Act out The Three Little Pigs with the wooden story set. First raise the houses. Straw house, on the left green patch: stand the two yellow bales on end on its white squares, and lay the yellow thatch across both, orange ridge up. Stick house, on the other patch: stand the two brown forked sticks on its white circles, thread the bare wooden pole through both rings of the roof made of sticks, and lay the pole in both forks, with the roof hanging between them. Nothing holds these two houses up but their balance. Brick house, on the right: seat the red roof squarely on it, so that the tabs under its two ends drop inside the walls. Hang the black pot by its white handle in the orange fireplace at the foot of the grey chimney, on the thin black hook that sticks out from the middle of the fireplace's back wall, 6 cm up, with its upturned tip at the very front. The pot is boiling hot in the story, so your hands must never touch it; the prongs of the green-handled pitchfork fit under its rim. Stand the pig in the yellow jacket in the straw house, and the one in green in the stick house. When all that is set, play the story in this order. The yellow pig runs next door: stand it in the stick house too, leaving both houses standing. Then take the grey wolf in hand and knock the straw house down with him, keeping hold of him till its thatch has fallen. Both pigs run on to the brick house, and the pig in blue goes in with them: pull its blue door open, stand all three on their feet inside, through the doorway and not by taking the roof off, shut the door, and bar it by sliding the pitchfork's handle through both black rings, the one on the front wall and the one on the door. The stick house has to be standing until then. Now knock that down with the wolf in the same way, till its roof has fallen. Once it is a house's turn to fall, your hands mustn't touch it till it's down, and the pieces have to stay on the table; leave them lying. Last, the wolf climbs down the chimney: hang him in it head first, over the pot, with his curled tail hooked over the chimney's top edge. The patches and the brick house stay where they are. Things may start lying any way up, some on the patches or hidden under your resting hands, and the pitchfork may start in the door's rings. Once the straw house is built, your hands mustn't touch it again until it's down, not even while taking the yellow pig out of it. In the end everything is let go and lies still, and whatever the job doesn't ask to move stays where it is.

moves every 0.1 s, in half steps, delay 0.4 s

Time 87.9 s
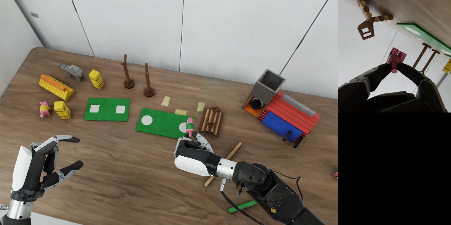C562 R511673324497514599409541491008e585643241 L446643298589525537490430571050e409673198

R467506516496506501496e481484535
R480504513
R486504509497504497496
R488508509496508499496
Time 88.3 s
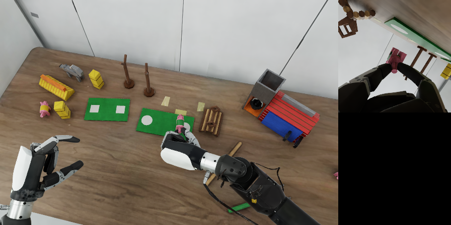C562 R504676328504520598409541495008e579643247 L446643298589525537490430571050e409673198

R487508507494508499496
R487508505494506499496e490484521
R490508509496506499496e491478525
R490504511497506497496
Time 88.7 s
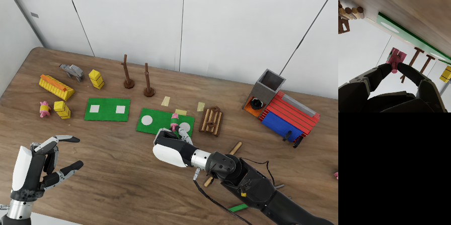C562 R502678331508522597410543498008e577642252 L446643298589525537490430571050e409673198

R494502508
R495498503
R500500500
hold
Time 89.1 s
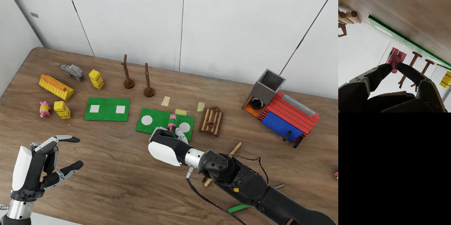C562 R500680332513526596410544500008e575641254 L446643298589525537490430571050e409673198

hold
R504508501
R506514499
R504514499
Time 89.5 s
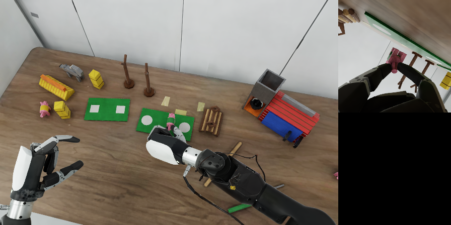C562 R499680332513526596410544500008e574640255 L446643298589525537490430571050e409673198

R500514498e501490506
R497516497e500490508
R501514498
R502506501
R500502502500500500514
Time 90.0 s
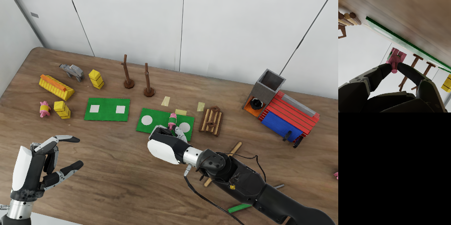C562 R500682332514527595410543501008e574640255 L446643298589525537490430571050e409673198

R500500502500500500511
R500498500500500500507
hold
hold
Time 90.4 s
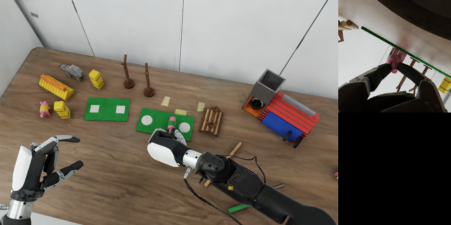C562 R500684332513527595410544500008e573640256 L446643298589525537490430571050e409673198

hold
R503502497500500500524
R506502492500500500524
R504502493500500500514
R503502495500500500505
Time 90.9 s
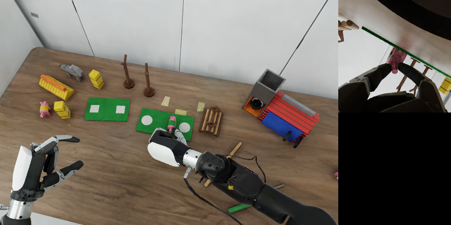C562 R500684332513527595410544500010e574639256 L446643298589525537490430571050e409673198

R501502498
R501502498
hold
hold
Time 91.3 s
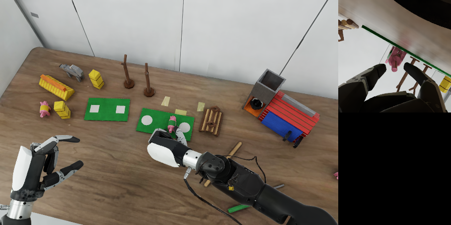C562 R500684331513527596410544500029e574639255 L446643298589525537490430571050e409673198

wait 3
R497494476 L492506508502496510500
R495490454 L481516517505494521500
R492488440499498504500 L469522526509492531500
R495488442497498507500 L462526531511492537500
R509486449492502520500e535496473 L459528534511492539500
R518484455489504531500e540498462 L459528536511492539500
R533480464489510533500 L459528536511494537500e440482526
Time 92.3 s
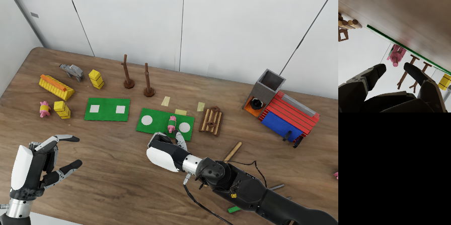C562 R499682325513526596410543500029e577640253 L443647300584535541497427569050e406673199

R537484463487514534500 L459528534512496536500e432476526
R539480464488518536500 L458530532511498540500
R539480464488518536500 L460534532510498541500
R543480465488520536506 L459530534511498539494
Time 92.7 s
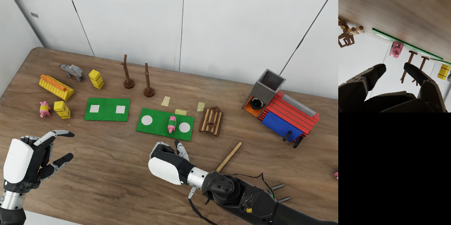C562 R501678316511534593404527501029e583640246 L435652307570552549512423563050e399671203

R546482469489522533506 L459528534513498538494e431462530
R548482468489522533506 L456526533513500538500e423452530
R548482468487522534505 L456532531510502541500
R548482468489524533506e508530418 L456534533509502539500
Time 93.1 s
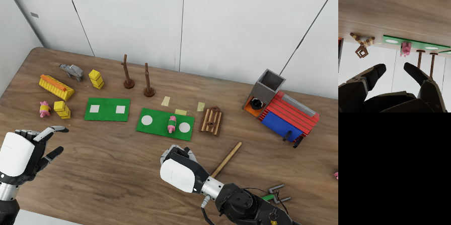C562 R509673310512546588401501513031e590643234 L425659314551565556534425557048e387666209

R548480468489524533506e500536414 L454530533511502539500e449460537
R548484466488524536507 L455526535511504539494e444452540
R550484466490522535506 L452528534510504541494
R550482468492524535506e490526414 L453528536510504541500
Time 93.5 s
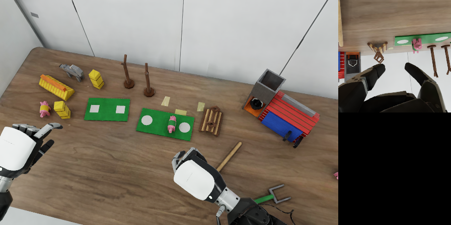C562 R518667305514555583406481529034e593646221 L416665320533571562553432550047e377659214

R550480466493524532505e482530412 L453526536511504539500
R549482464494524536506 L453526538511506539500e468460547
R545482463494522536506 L454526539509508539500e467458551
R547480464496522536507 L452528542510510541500
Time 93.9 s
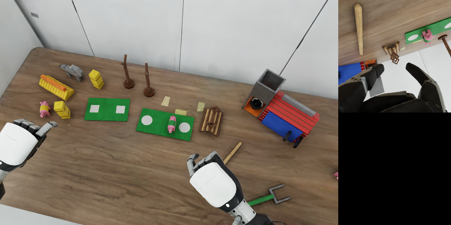C562 R526664301514562577417465543037e593650209 L409670325516573566570444545040e370653220

R547476464498522535506e462526416 L451526544511510539500
R552478465498522535506e451532413 L457524545509510531500
R551480463498524537505 L463520545506508525500
R551480463500524535500 L479508532504504516500e497482540
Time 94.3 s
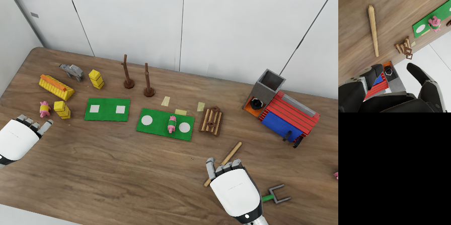C562 R535660295509569572435449556041e590654194 L400675331501571570585462537040e366648228

R549476464502524534500 L491498516503502505500e495484522
R549476464502524536500e439522432 L501496506
R547478464504522534500e427528435 L500498502
R533486474503516524500
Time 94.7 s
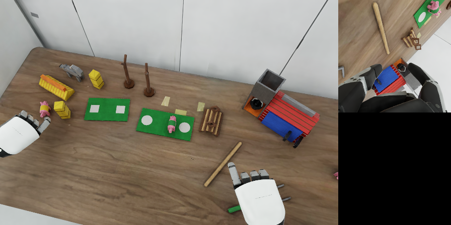C562 R545655289503571570457438565043e583657181 L393680338493568573592476531040e365645236

R530488479504514518500 L499496502
R524486480505512519500e450518472
R527484482504512518500e441522475
R523488484504512516500
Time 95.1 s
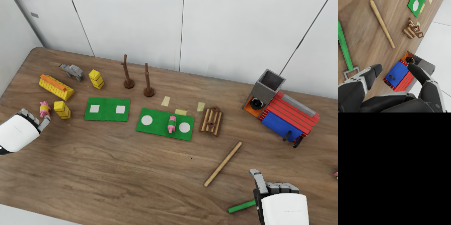C562 R554651283497571571481430569043e574660170 L393680339493567574592476530040e365644238

R516494490502508510500
R510496491502506508500
R510494491504506507500e458516495
R512492491504506509500e452520495
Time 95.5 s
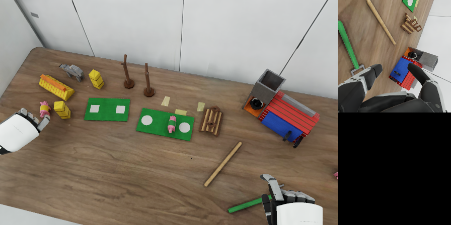C562 R558649280495569573492427568043e568662167 L393679339493567574592476530040e365644238

R515492492503508512500
R517494492502508510500
R511494493502504508500
R507496496501504506500e479506499
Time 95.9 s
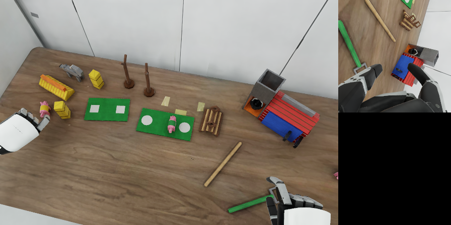C562 R560648279493567574497426567043e563664165 L393679339493567574592476530040e365644238

R506496499e482508502
hold
hold
hold
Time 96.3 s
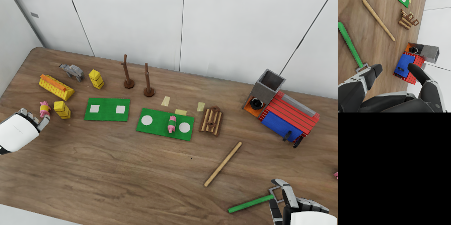C562 R562647278493567574503426567043e559665164 L393679339493567574592476530040e365644238

hold
hold
hold
L499510515
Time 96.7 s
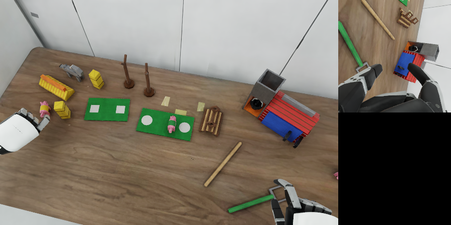C562 R562647278493566574504426567043e558666164 L393680339493567574592476530040e365644240

L498516525
L498514525
L503514522
L503514520
L502514518
L502512516
L503512514
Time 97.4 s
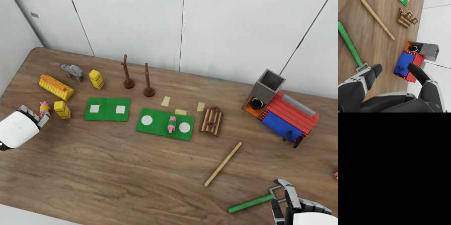C562 R562647278493566574504426567043e558666164 L391681343493566575592476530040e367645243

L503508512498500500476
L503506512498500500476
L502504508498500500492
L503504503e498492511
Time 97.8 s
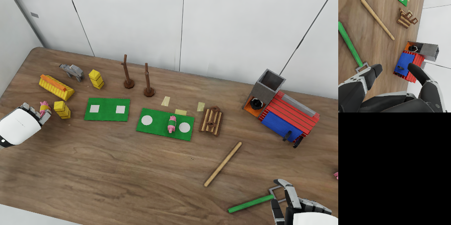C562 R562647278493566574504426567043e558666164 L391683346493566575592476530040e369646246

L504504501498502500486e498492509
L502506501498502500486
hold
hold
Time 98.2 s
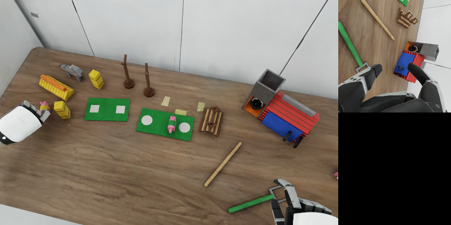C562 R562647278493566574504426567043e558666164 L391683348493567574592475531014e370646248

hold
hold
hold
hold
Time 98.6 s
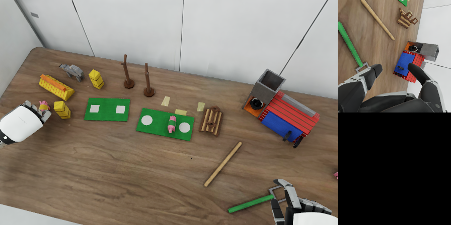C562 R562647278493566574504426567043e558666164 L391684348493567574592476530007e369645249

L502480500
L502460500
L500450502506500501497
L499448504511498502497
L509452512521494501497
L519446520531492501497
L543446527536494498497
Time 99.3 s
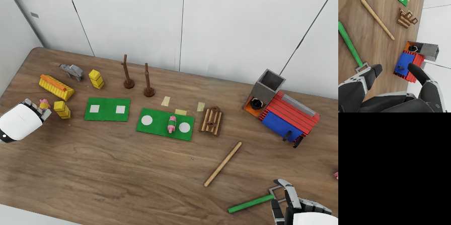C562 R562647278493566574504426567043e558666164 L393678348494566575593475529007e368644248

L570452529536498494497
L581468522522504489497
L583478514511508485497
L580484508505510487497
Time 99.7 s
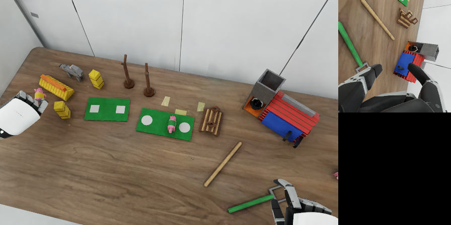C562 R562647278493566574504426567043e558666164 L396668352490551585592472527007e369645248

L550490505502506491497
L553502498494510493497
L562512494490514492497
L576514491488518491497
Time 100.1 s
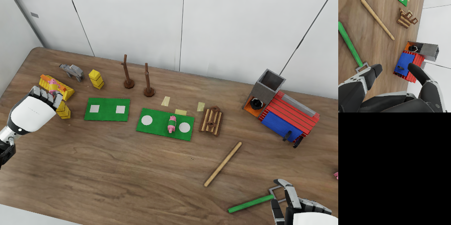C562 R562647278493566574504426567043e558666164 L410663355498543590590462520007e375650250

L552508494490512494497
L550514493489510498497
L555526489484512502497
L566530485482516502497
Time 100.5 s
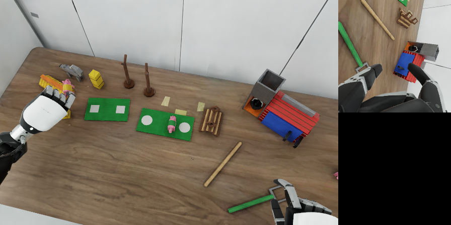C562 R562647278493566574504426567043e558666164 L422665354508547588590458514007e378652252

L549518489488512501497
L537518493491510504497
L534524494490508509497
L534526494490508511498
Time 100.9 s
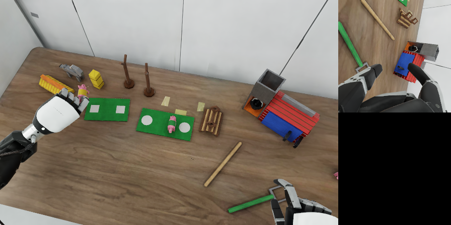C562 R562647278493566574504426567043e558666164 L432669352514555582591460511007e379653254

L531522493492508508498
L525518494496506507498
L518512498497504505498
L514512499497504507498
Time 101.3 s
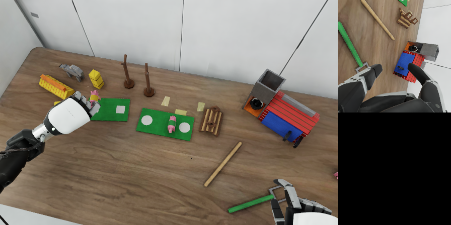C562 R562647278493566574504426567043e558666164 L439674350517562577593465507007e381652257

L510514500496502509498
L508514500496502511498
L508514498498504511498e491482514
L508512498498504509498e491482514
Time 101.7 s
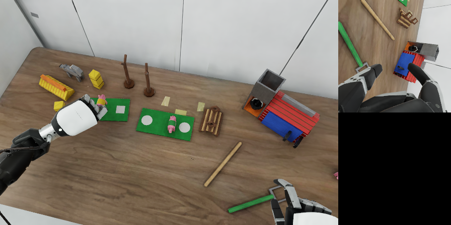C562 R562647278493566574504426567043e558666164 L442676349517564575595469505007e382652259

L502508501500502508498
L499502504
L497500503
L497500503
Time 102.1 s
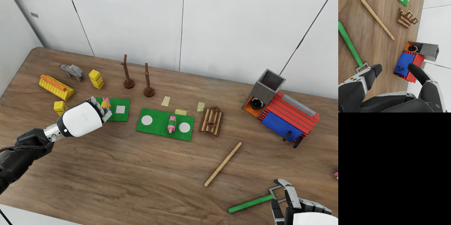C562 R562647278493566574504426567043e558666164 L445679348516567573597474503007e382651260

L495500503
L495500503
L497500503
hold
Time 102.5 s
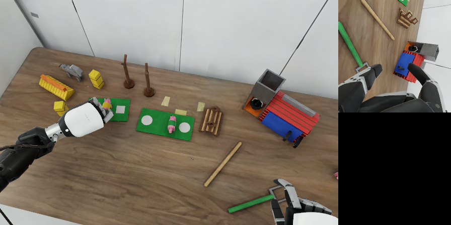C562 R562647278493566574504426567043e558666164 L445679348515567573597476502007e381650261

hold
hold
L500500500502496500498
L500500500502492501498
L503502495502492501498
